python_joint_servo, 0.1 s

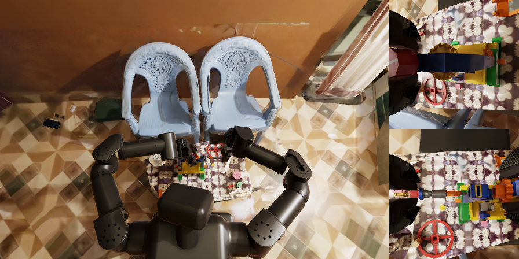R joints -74 -48 86 -107 -14 56 70, 410 -177 234, -17 18 -97, 99 2 -17, 13. L joints -85 30 -95 -107 -120 -61 18, 404 -13 244, 3 -37 -93, 100 4 1, 42. Camera 35 -27 1405, 43 2 -90, 2 -100 -1
right.servo_j([-1.289, -0.839, 1.503, -1.867, -0.247, 0.969, 1.213])
right.gripper.move(0.013)
left.servo_j([-1.479, 0.524, -1.661, -1.869, -2.102, -1.058, 0.321])
left.gripper.move(0.042)

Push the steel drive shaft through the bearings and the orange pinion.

right.servo_j([-1.276, -0.864, 1.490, -1.928, -0.242, 0.996, 1.165])
right.gripper.move(0.000)
left.servo_j([-1.504, 0.440, -1.662, -1.842, -2.076, -1.161, 0.286])
left.gripper.move(0.000)
